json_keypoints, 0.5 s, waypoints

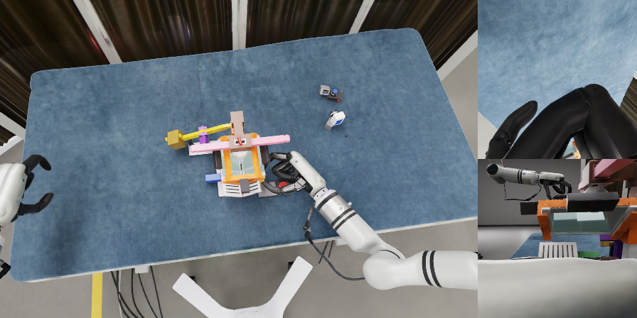R 348 -73 92, 1 99 11, 100 -1 -1, 22, tips -17 97 107, -35 118 134, -30 86 77, -42 86 60, -61 81 54. L 370 359 179, 32 -46 -83, 91 -9 40, 45, tips 12 90 118, 34 127 143, 31 83 84, 45 84 67, 61 81 58. Camera 147 10 760, 35 -5 -93, -14 -99 0
{"right": {"points": [346.9, -192.2, 78.8, 326.8, -72.8, 91.8, 369.3, -73.1, 91.6], "thumb": [-17.1, 97.3, 107.2], "index": [-34.9, 117.6, 133.6], "middle": [-30.1, 86.3, 77.4], "ring": [-42.1, 85.6, 60.0], "little": [-61.0, 80.6, 53.9]}, "left": {"points": [332.3, 414.7, 278.7, 399.8, 356.2, 192.3, 340.9, 361.9, 166.5], "thumb": [11.8, 89.7, 117.9], "index": [33.6, 126.6, 143.0], "middle": [30.8, 83.2, 83.7], "ring": [44.5, 83.9, 67.5], "little": [60.9, 80.8, 57.7]}}

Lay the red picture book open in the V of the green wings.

{"right": {"points": [361.2, -191.8, 77.9, 352.7, -72.5, 91.9, 372.7, -72.8, 91.6], "thumb": [-17.2, 97.3, 107.4], "index": [-34.8, 117.2, 133.5], "ring": [-42.1, 85.6, 59.9]}, "left": {"points": [332.5, 415.0, 278.8, 403.1, 356.1, 193.8, 338.1, 362.3, 165.4], "index": [33.6, 126.3, 142.9]}}
